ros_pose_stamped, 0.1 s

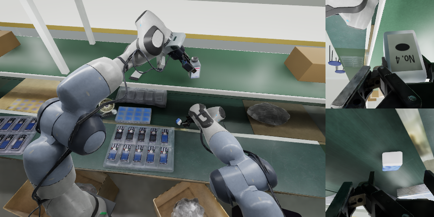R 723 69 65, 20 61 -76, -95 32 0, 78. L 693 77 549, 29 -65 -70, 91 42 -1, 52. Camera 3 9 987, 63 21 -75, 33 -94 2
right_pose: {position: {x: 0.7230, y: 0.0695, z: 0.0652}, orientation: {x: -0.546, y: 0.764, z: 0.202, w: 0.279}}
right_gripper: {position: 0.0778}
left_pose: {position: {x: 0.6928, y: 0.0771, z: 0.5495}, orientation: {x: 0.495, y: 0.779, z: -0.212, w: 0.323}}
left_gripper: {position: 0.0518}

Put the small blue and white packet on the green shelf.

right_pose: {position: {x: 0.7252, y: 0.0699, z: 0.0587}, orientation: {x: -0.556, y: 0.759, z: 0.200, w: 0.274}}
left_pose: {position: {x: 0.7217, y: 0.0887, z: 0.5080}, orientation: {x: 0.486, y: 0.793, z: -0.191, w: 0.313}}
left_gripper: {position: 0.0120}
